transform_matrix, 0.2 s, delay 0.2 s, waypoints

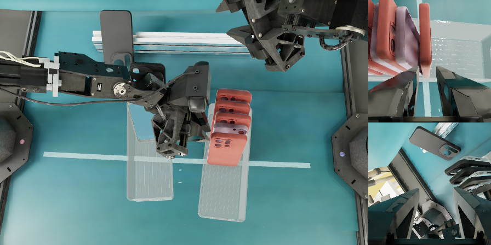R 130 -83 364, 46 48 -75, -56 -50 -66, 34. L 5 -53 166, -20 -67 -71, -98 8 21, 16. Camera -158 -31 790, 28 3 -96, 4 -100 -2
right matrix: 0.690 -0.558 0.461 0.130 -0.723 -0.500 0.477 -0.083 -0.036 -0.662 -0.749 0.364; gripper: 0.034
left matrix: 0.082 -0.975 -0.205 0.005 -0.734 0.080 -0.674 -0.053 0.674 0.206 -0.710 0.166; gripper: 0.016

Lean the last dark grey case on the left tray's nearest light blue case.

right matrix: 0.701 -0.534 0.473 0.131 -0.713 -0.493 0.499 -0.079 -0.032 -0.687 -0.726 0.372
left matrix: 0.324 -0.921 -0.217 0.044 -0.761 -0.117 -0.638 -0.022 0.562 0.371 -0.739 0.206; gripper: 0.034
